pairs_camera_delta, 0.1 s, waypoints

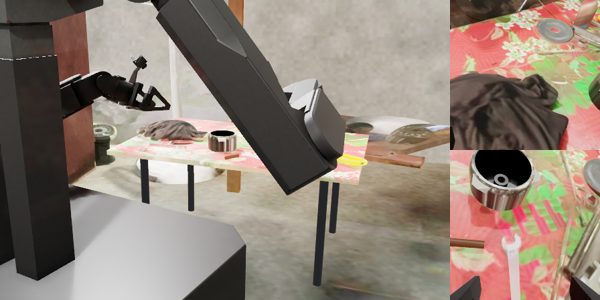R 87 -39 1173, -31 39 87, 78 -41 47, 62. L -181 -122 1328, 81 29 52, 51 12 -85, 99. Camera 361, 1 -96 -28

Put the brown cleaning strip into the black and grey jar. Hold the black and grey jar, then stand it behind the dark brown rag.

R: position x=-1 y=-3 z=+4 rotation rx=-3.8 ry=-11.1 rz=-7.1 grip=-8 | L: position x=+23 y=+7 z=-7 rotation rx=+0.8 ry=+8.4 rz=+4.5
